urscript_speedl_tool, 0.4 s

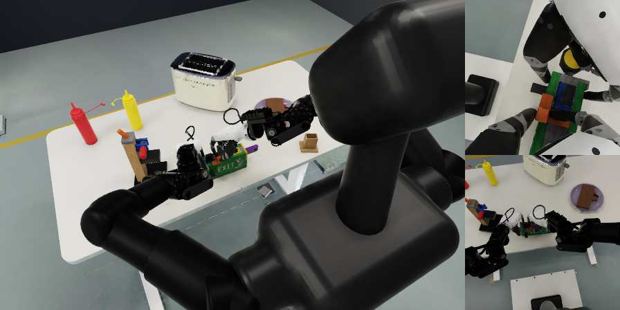R -47 713 603, -41 85 -34, -66 -1 76, 12, tips -21 122 183, -23 159 202, -34 117 152, -55 123 145, -76 129 139. L -91 737 608, 44 89 14, -30 0 95, 46, tips 20 123 171, 22 203 183, 30 145 130, 52 150 125, 74 154 119. Camera 811, 0 75 66, 100 0 0

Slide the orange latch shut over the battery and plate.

speedl(in_tool([-0.006, 0.027, -0.003, 0.00, 0.00, 0.00]), a=5) # right
rq_move(255) # right
set_thumb([0.000, 0.000, 0.000]) # right
set_index([0.000, 0.000, 0.000]) # right
set_middle([0.000, 0.000, 0.000]) # right
set_ring([0.000, 0.000, 0.000]) # right
set_little([0.000, 0.000, 0.000]) # right
speedl(in_tool([0.000, 0.000, 0.000, 0.00, 0.00, 0.00]), a=5) # left
rq_move(255) # left
set_thumb([0.000, 0.000, 0.000]) # left
set_index([0.000, 0.000, 0.000]) # left
set_middle([0.000, 0.000, 0.000]) # left
set_ring([0.000, 0.000, 0.000]) # left
set_little([0.000, 0.000, 0.000]) # left
